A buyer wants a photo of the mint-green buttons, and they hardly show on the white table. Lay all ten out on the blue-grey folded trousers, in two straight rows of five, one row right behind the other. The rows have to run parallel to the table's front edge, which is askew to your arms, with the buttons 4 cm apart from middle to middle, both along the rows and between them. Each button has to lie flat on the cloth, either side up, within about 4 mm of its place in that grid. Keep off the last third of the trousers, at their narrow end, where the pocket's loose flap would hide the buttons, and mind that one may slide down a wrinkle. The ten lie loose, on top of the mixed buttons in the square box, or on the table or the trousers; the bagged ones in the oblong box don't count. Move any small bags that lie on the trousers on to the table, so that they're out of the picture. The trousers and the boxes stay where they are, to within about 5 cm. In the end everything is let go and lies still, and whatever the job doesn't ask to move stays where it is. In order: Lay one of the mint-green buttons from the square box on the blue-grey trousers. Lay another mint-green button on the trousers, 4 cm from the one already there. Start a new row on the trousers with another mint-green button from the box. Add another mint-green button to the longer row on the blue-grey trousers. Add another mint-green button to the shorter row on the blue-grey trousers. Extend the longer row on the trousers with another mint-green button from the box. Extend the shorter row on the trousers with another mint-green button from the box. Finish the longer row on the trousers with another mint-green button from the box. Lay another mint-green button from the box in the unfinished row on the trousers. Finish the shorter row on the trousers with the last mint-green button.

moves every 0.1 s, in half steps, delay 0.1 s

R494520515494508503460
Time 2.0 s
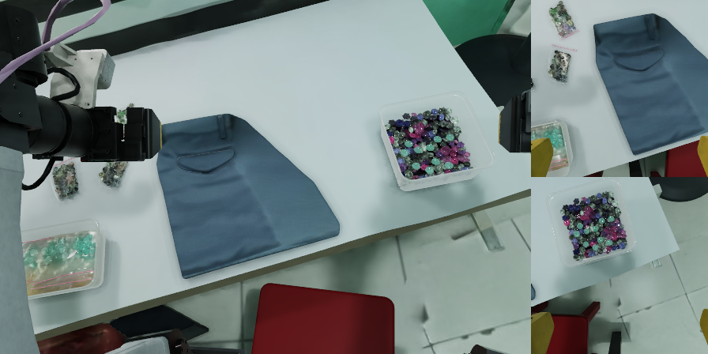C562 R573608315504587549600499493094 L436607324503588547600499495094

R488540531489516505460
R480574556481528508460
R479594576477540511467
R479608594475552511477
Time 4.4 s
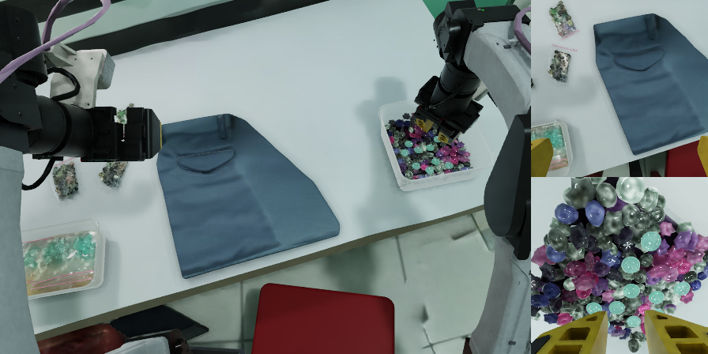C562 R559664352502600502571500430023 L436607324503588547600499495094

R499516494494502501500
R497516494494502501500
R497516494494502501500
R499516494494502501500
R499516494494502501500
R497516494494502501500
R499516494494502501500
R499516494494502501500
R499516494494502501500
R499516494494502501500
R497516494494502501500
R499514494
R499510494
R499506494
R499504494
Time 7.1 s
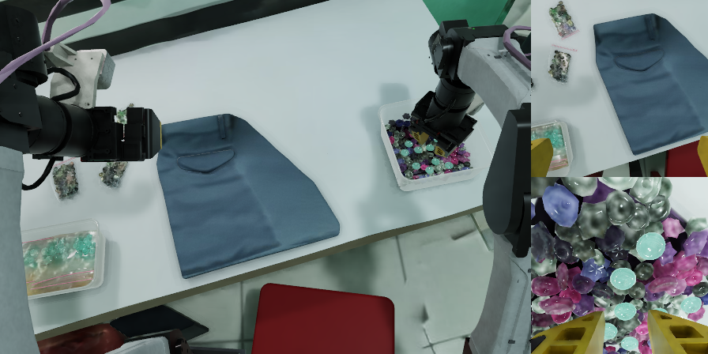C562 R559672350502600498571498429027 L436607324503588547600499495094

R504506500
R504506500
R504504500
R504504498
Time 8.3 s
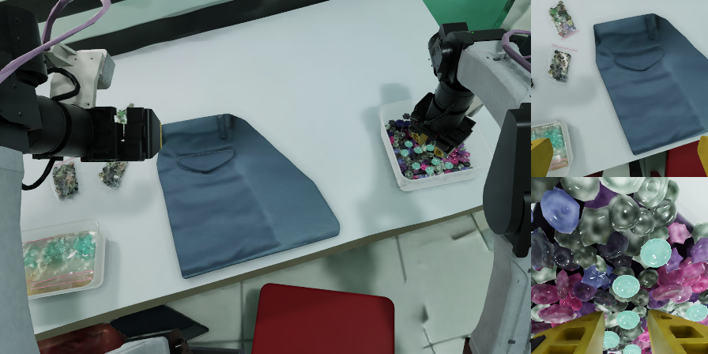C562 R559674350501600500571499429027 L436607324503588547600499495094

R504502496
R504502496498498500481
R504502496498498500481
R504502496498498498489
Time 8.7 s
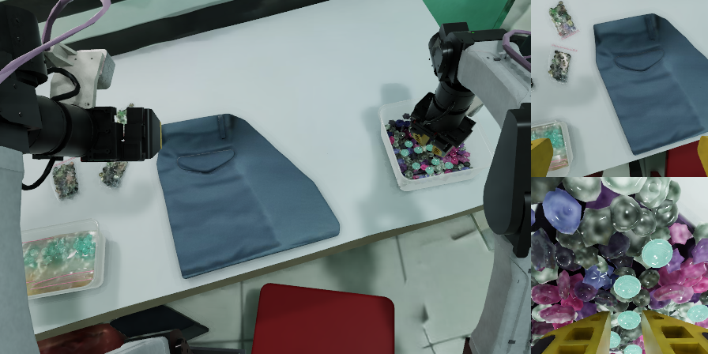C562 R559674351501600500571499429013 L436607324503588547600499495094

R502502496
R504502496
R504502496
R502468496498498498505
R504434496
R500394500500494498500
R496362504502490498500
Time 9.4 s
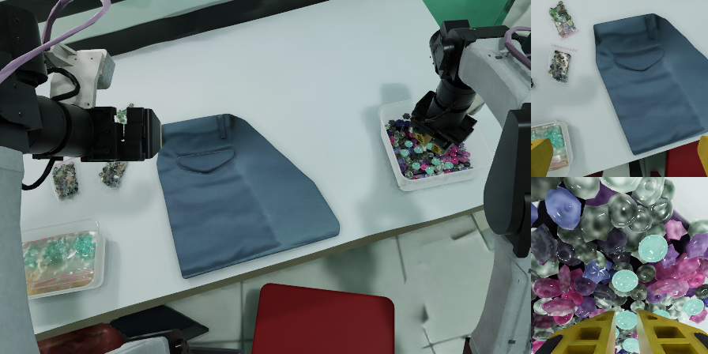C562 R559669351501600500571499429013 L436607324503588547600499495094

R446386482504476496500
R394422456502462496500
R348462435499452494500
R330474439505448494500
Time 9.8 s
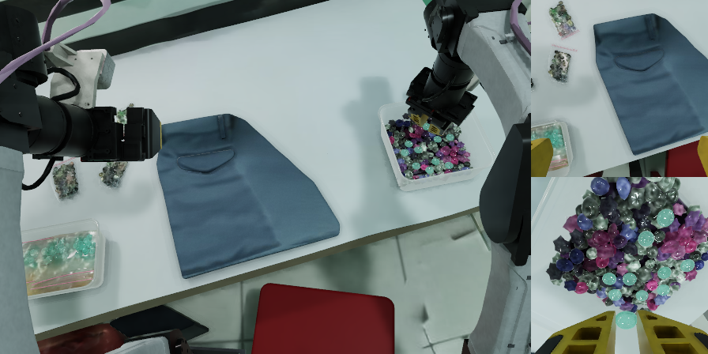C562 R546657349501600502580500440013 L436607324503588547600499495094

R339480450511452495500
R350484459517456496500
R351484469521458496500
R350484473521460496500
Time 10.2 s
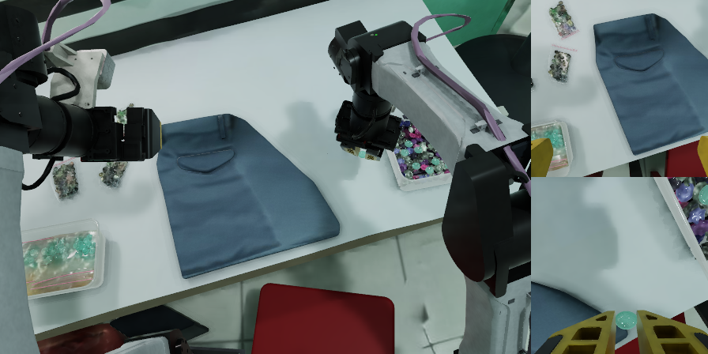C562 R521658339502600502593499463013 L436607324503588547600499495094

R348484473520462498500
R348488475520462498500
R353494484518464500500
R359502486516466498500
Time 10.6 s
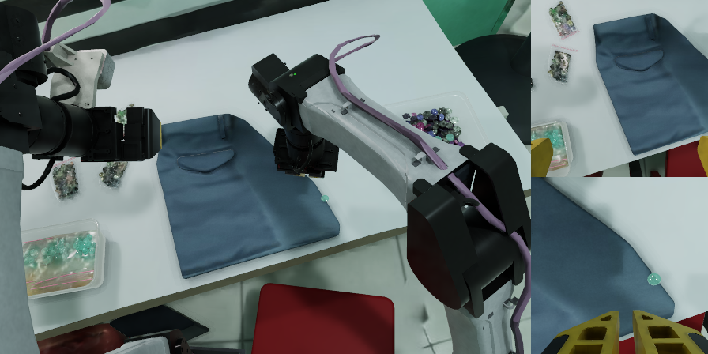C562 R493658330500599510600501491008 L436607324503588547600499495094

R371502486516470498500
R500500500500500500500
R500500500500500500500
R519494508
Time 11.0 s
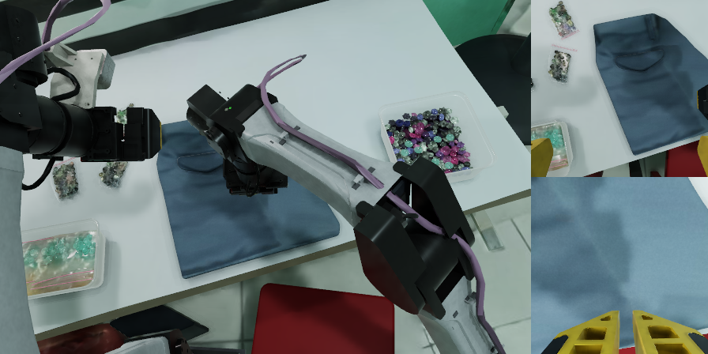C562 R482663327501600510600499501008 L436607324503588547600499495094

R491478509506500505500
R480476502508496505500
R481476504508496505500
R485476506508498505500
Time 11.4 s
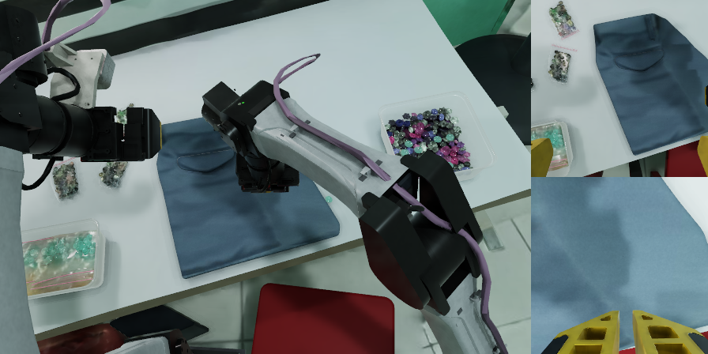C562 R483663327501600510600499500008 L436607324503588547600499495094

R485476506506498505500
R485476506506498505500
R508476505501518506514
R528478505497538510514
R546478501491556511509
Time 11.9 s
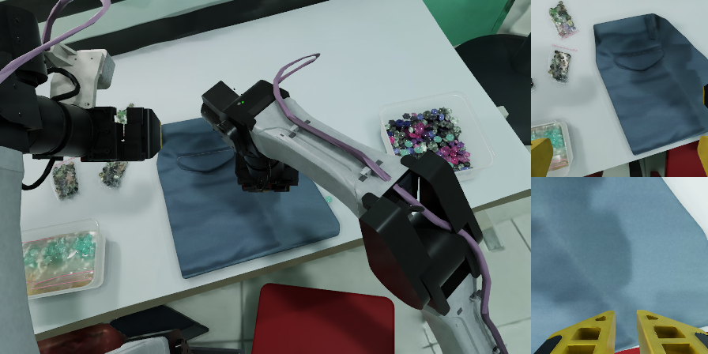C562 R483663328501600509600500495021 L436607324503588547600499495094

R560474501489566513500
R560464503490572515500
R557462498490572515500
R553466496490572515500
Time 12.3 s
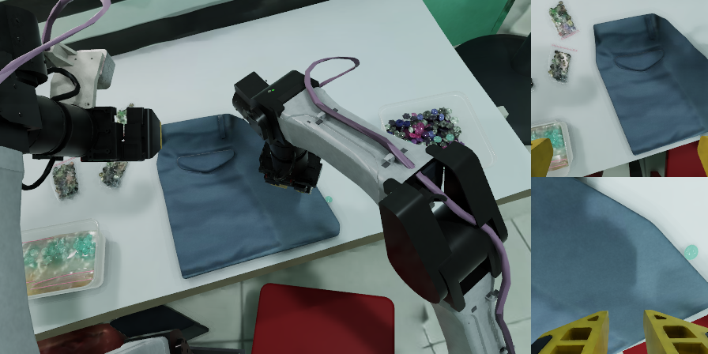C562 R493664329500600502594501466022 L436607324503588547600499495094

R553472494488572515500
R549486493488572515500
R545494497488572515500
R524506499490566515500
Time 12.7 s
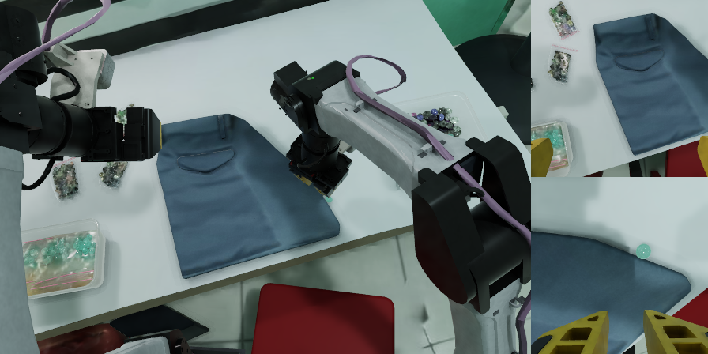C562 R504664328495600495576500435022 L436607324503588547600499495094

R506514503492562513500
R491512505497552512500
R487506507499544512500
R487496507501530510500
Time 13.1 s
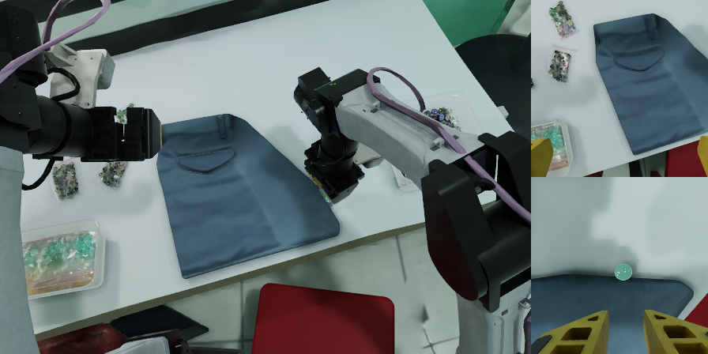C562 R507670328490599491553498415022 L436607324503588547600499495094

R491488507503518506500
R493480507504510504500
R495480506504506504500
R498480504504504502500
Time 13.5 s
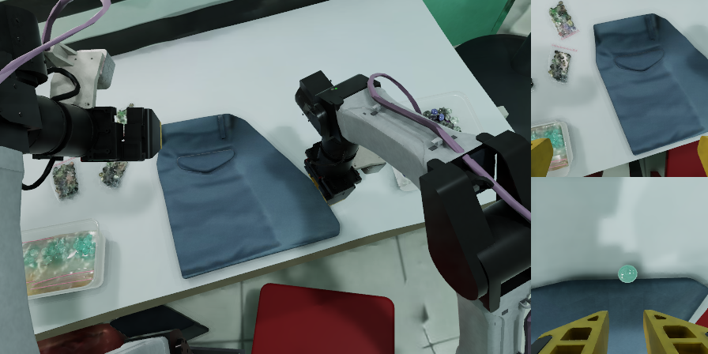C562 R506671328487599492547499412022 L436607324503588547600499495094

R498480504
R498480504
R498480502
R498480502
R498480502
R498480502
R498480502
R498480502
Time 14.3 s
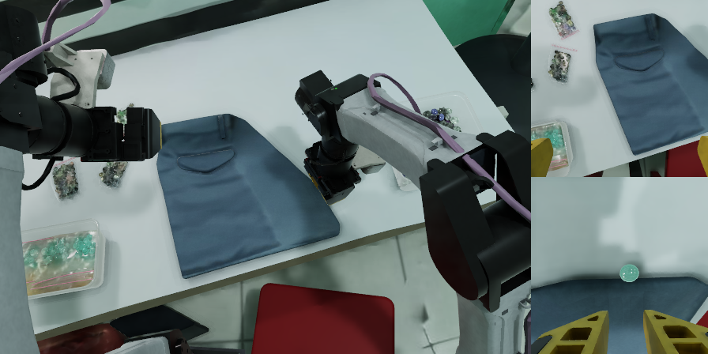C562 R506671329487599492547499411022 L436607324503588547600499495094

R498480502
R498484502
R500490500
R500494500
